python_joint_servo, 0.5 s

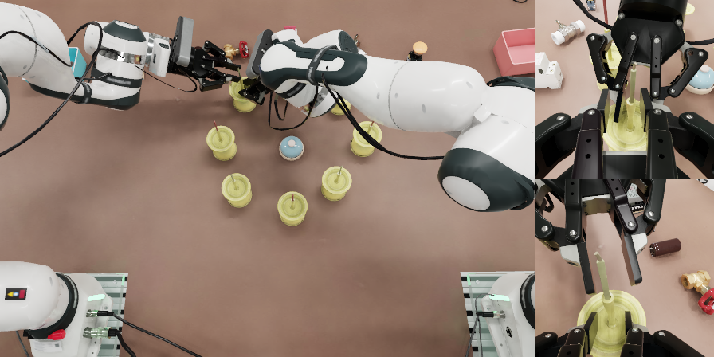R joints 48 53 1 -80 72 162 -91, 554 119 82, 18 68 -71, 96 -26 0, 31. L joints 2 36 -21 -111 -79 129 139, 563 140 137, -2 -90 -43, -100 2 0, 31. Camera -36 21 1051, 32 4 -95, 0 -100 -4
right.servo_j([0.843, 0.925, 0.019, -1.395, 1.252, 2.830, -1.585])
right.gripper.move(0.031)
left.servo_j([0.028, 0.636, -0.375, -1.929, -1.378, 2.253, 2.427])
left.gripper.move(0.031)

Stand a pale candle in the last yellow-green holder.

right.servo_j([0.842, 0.783, 0.004, -1.519, 1.251, 2.818, -1.575])
right.gripper.move(0.032)
left.servo_j([0.101, 0.544, -0.373, -1.995, -1.352, 2.170, 2.405])
left.gripper.move(0.032)
